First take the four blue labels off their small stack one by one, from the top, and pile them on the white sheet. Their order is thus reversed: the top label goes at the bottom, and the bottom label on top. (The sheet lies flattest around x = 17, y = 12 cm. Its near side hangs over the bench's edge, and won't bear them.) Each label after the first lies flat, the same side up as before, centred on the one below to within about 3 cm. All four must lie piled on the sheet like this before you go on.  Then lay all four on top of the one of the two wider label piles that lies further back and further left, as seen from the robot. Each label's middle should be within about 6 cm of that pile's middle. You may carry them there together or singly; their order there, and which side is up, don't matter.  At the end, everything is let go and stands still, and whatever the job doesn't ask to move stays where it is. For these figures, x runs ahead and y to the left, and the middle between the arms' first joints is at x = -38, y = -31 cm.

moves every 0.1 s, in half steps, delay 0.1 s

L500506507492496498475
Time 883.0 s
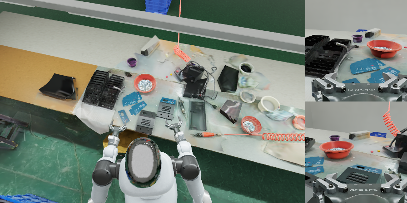C563 R536819377479528594597497522102e570794217 L426820372507528596600499493102e409793210

L500510514483494496475
L506506525477492494482e490538554
L505508530470488493500e488548577
L508506531470490493500
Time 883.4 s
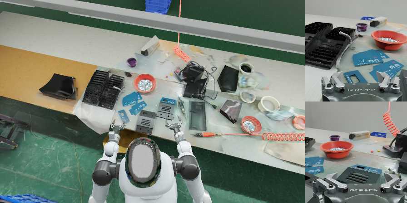C563 R536819377479528594597497522102e570794217 L425824375502543590600495500077e406798218

L508506531471490492500
L504514528469490496500e326472655
L500524526466490498500e357466666
L497526525463488498500e413474656
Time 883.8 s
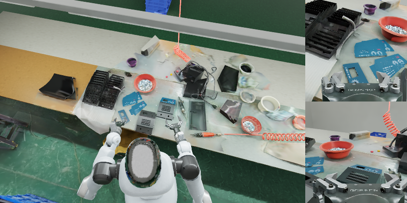C563 R536819377479528594597497522102e570794217 L427827380499562578599489510077e388800241

L496524527466488498500
L497524525469490496500
L498528523467488493500e496490608
L495528522466486496500e502488606
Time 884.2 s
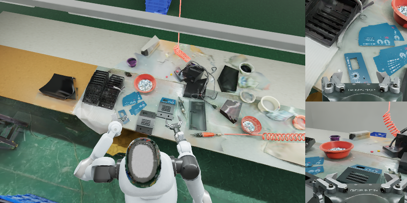C563 R536819377479528594597497522102e570794217 L427833383496580559597489521077e379797268

L492526524467486497500
L499532520467488493500
L493532519466486496500
L483534518466486498500e454398606
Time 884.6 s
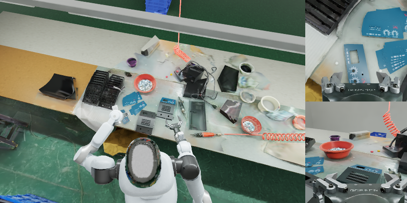C563 R536819377479528594597497522102e570794217 L429838387497593537594490531077e376790289

L486532516467488497500
L483522514481490500500
L488518510486492500500e499466539
L501520502482494498500e501464542
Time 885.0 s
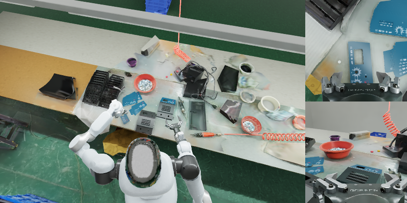C563 R536819377479528594597497522102e570794217 L427844389497598519592495539077e372776305

L491516508483492499500
L493516507484492498500
L498512504492496498500
L494510506493496500500
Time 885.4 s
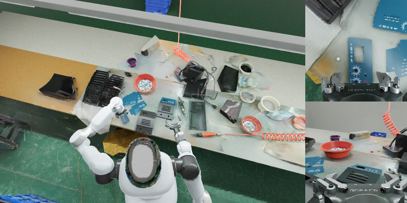C563 R536819377479528594597497522102e570794217 L427847389498600508590498544077e373771312

L499512503489496498500e503466531
L499514506486494497500e507462536
L490508507491496501500
L493504504
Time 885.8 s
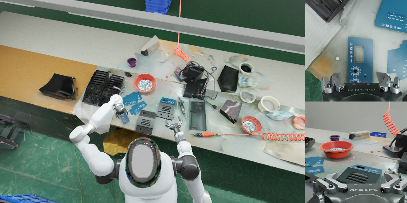C563 R536819377479528594597497522102e570794217 L427849390500600501589500546077e374767316

Le498490504
Le497490502
hold
hold
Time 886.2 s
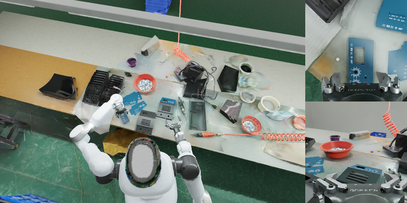C563 R536819377479528594597497522102e570794217 L427849390499600500589501546077e374765317

hold
hold
hold
hold
hold
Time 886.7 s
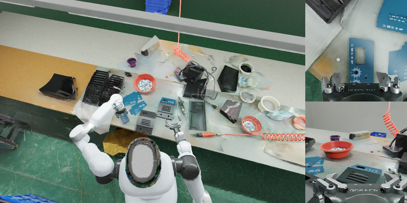C563 R536819377479528594597497522102e570794217 L427849390499600500589501546077e374765317

L504510502502500499500
L508518505502500496500
L504516500
L503516498e493476507
L503516501502502499500e492472510
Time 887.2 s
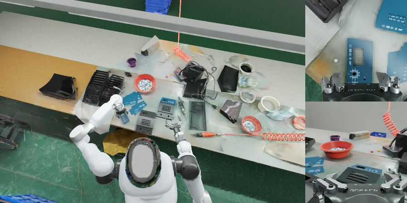C563 R536819377479528594597497522102e570794217 L428852391501600501589498546077e374765317

L496516500
L496512500
L502510499501502497500
L502514499e494488502
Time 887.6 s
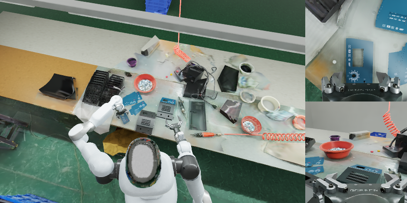C563 R536819377479528594597497522102e570794217 L428854391502600502589497546077e373762318

L498514497e496486505
L497508499
hold
hold
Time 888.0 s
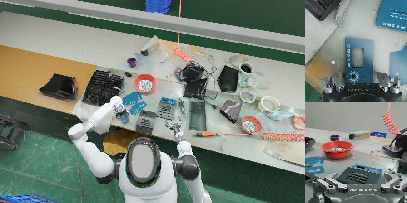C563 R536819377479528594597497522102e570794217 L428856391503600502589497545077e373761319

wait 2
L499494498497500507500
L499486498494500513500
L506486501495502508500
L504494502
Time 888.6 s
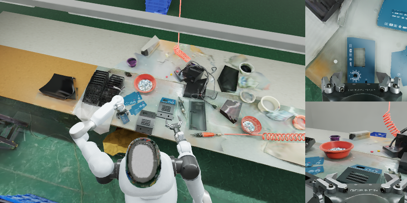C563 R536819377479528594597497522102e570794217 L428855390498600499589502545077e374761321

hold
hold
hold
hold
L500498500500500500478
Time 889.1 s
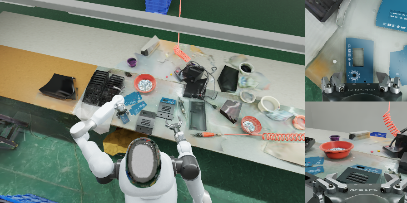C563 R536819377479528594597497522102e570794217 L428855391497600499589503545077e375760321

L500498500500500500478
L501500502500500500484
L500500500500500500495
L500500500500500500495
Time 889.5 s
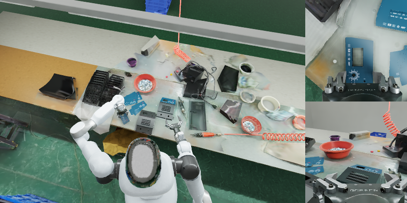C563 R536819377479528594597497522102e570794217 L428855391497600499589503545060e375760321

L503500501500500500495
L497480499500496500505
L492458498501490502500
L467440500503480501500
L445434495504472500500
L427458497506470501500
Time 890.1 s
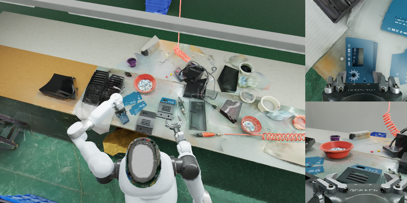C563 R536819377479528594597497522102e570794217 L423846390497600499584503554060e372757319

L431482500503476501500
L432496498503476501500
L454498499503484501500
L452500503501484502500
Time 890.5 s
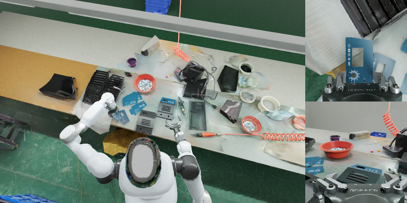C563 R536819377479528594597497522102e570794217 L409842389496600501573502568060e365754313

L443502508500480500500
L421502510503474501500
L447502506503482501500
L452506510501482502500
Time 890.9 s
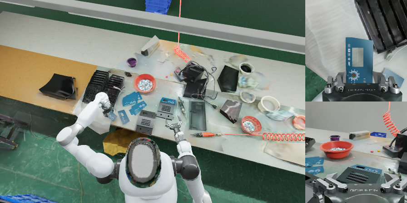C563 R536819377479528594597497522102e570794217 L397842391495600502563502577060e362753309

L443508518501478502500
L431510518503476501500
L451506513502482499500
L465518508500486500500
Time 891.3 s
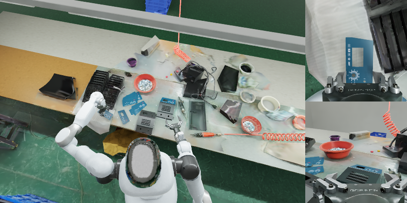C563 R536819377479528594597497522102e570794217 L387843394495600502553501585060e361752308

L473526510500486500500e508524502
L477528508501488502500e510528501
L481522507500490500500
L485516507500492500500
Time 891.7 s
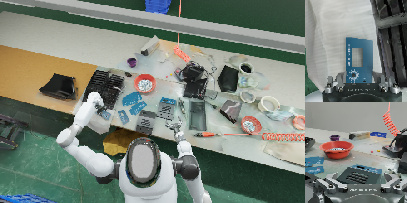C563 R536819377479528594597497522102e570794217 L381847395494600502545501589060e362755307

L492512505500494500500
L497512502
L498514501500496500500
L496518500
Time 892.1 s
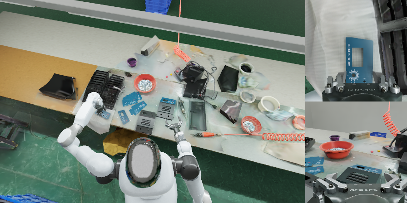C563 R536819377479528594597497522102e570794217 L380849396494600502542501591060e363757308

L496518500e507522496
L498516501500498500500e507522496
L502510499
hold
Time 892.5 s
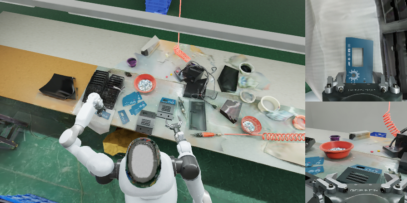C563 R536819377479528594597497522102e570794217 L379852396494600502541501591060e364759308

hold
hold
L500502500500500500515
L500502500500500500515
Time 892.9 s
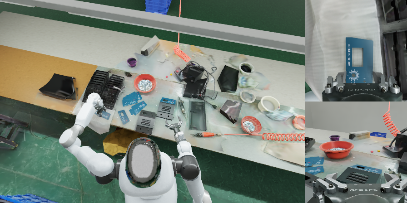C563 R536819377479528594597497522102e570794217 L379852396494600502541501591062e364759308

L512486500500504500511
L522470498500508500500
L546464497500518500500
L563468495499526498500
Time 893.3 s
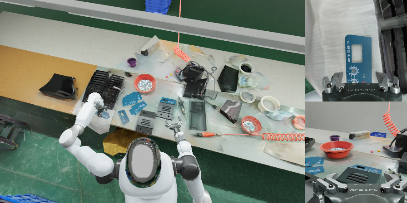C563 R536819377479528594597497522102e570794217 L382849396494600502544501590074e364759308

L556480495499522498500
L561490494499522498500
L567496490497526499500
L576498492497528499500
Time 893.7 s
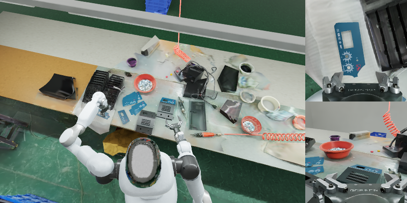C563 R536819377479528594597497522102e570794217 L393846395495600501557502582074e364759309

L573496491499528498500
L573496491499528498500
L570498491497526499500
L573502491497526499500
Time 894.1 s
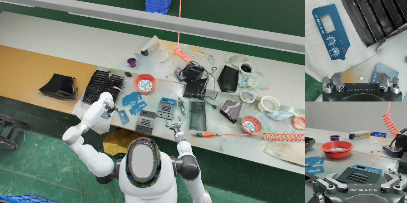C563 R536819377479528594597497522102e570794217 L407846393496600501572502570074e368760313

L568506492497526499500
L564508492497526499500
L537504495500516500500
L527510497500512500500e504482514
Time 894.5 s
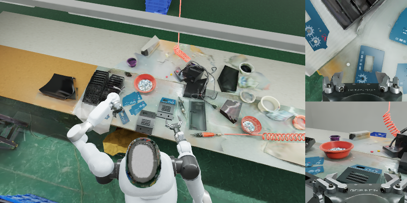C563 R536819377479528594597497522102e570794217 L420847391497600499582503557074e372762317

L524518496499514498500e505480518
L521520496498514501500
L518516495498510501500
L518512498499508498500
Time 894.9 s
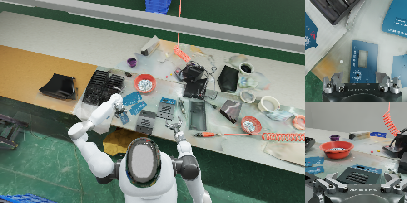C563 R536819377479528594597497522102e570794217 L425850391497600499587503549074e373760320

L509508499
L503510498e499482510
L503514498498504501500e500480512
L500512500
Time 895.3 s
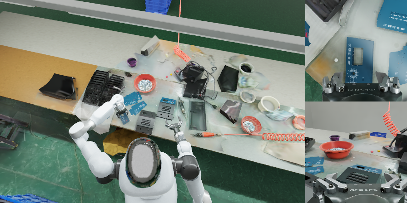C563 R536819377479528594597497522102e570794217 L427853390498600499588503547074e374759321

L503514501
L504510500500504500500
L501506497
hold
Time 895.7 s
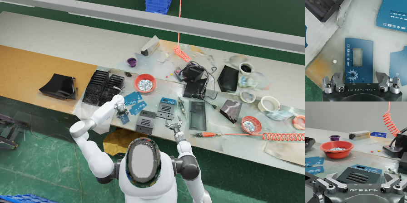C563 R536819377479528594597497522102e570794217 L428855391497600499589503545074e375759322

hold
hold
L496502498
L494502494500504500500
L495500496
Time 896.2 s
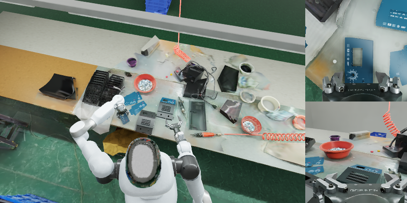C563 R536819377479528594597497522102e570794217 L427855390497600499590503544074e375759322

L496500498
hold
hold
L499500498500500500480
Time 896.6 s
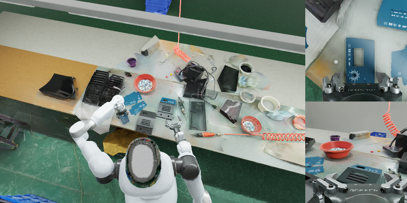C563 R536819377479528594597497522102e570794217 L427855390497600499590503544074e375759322

L499498498500500500480
L499500498500500500486
L500500500500500500495
L500500500500500500495
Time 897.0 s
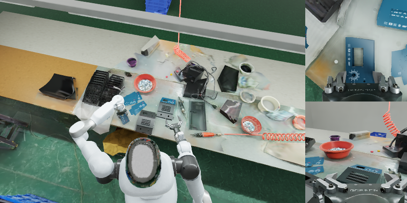C563 R536819377479528594597497522102e570794217 L427855390497600499590503543060e374759322

L500500500500500500495
L496480500500494500505
L492458498500490500500
L469438501503480501500
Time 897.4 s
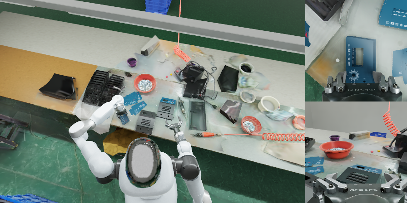C563 R536819377479528594597497522102e570794217 L426853389497600498589504546060e373758321

L450430499506470501500
L431454500506470501500
L433478503504474500500
L431492500503474501500
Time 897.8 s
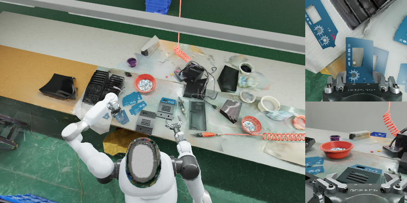C563 R536819377479528594597497522102e570794217 L415843389496600500579503562060e367753316

L457494499500484500500
L456498505500484500500
L444500510503478501500
L422500512503472501500
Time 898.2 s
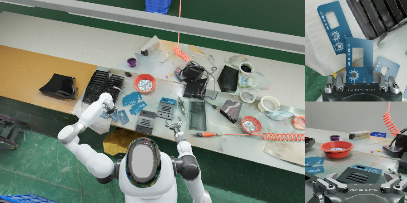C563 R536819377479528594597497522102e570794217 L404842389496600501570502572060e363752311

L451500508501484502500
L454502513503484501500
L445504521503478501500
L430506521501474502500e499514491
